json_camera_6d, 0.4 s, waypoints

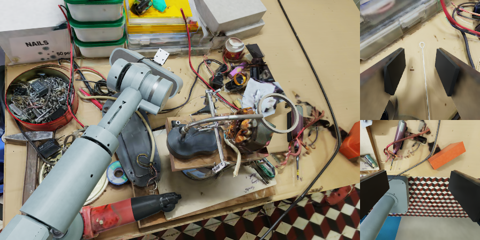R 495 -15 489, -18 42 89, 95 -15 26, 88. L -50 -133 690, 15 -20 97, 86 50 -3, 44. Camera 629, 19 -38 -91
{"right": {"position": [0.495, -0.015, 0.489], "rotation": [-0.240, -0.895, 0.375, 0.954, -0.146, 0.263], "gripper": 0.088}, "left": {"position": [-0.050, -0.133, 0.690], "rotation": [0.481, -0.840, -0.251, 0.864, 0.502, -0.026], "gripper": 0.044}}

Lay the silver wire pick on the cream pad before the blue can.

{"right": {"position": [0.495, -0.015, 0.489], "rotation": [-0.240, -0.895, 0.375, 0.954, -0.146, 0.263], "gripper": 0.088}, "left": {"position": [-0.048, -0.123, 0.702], "rotation": [0.482, -0.838, -0.257, 0.862, 0.506, -0.034], "gripper": 0.027}}
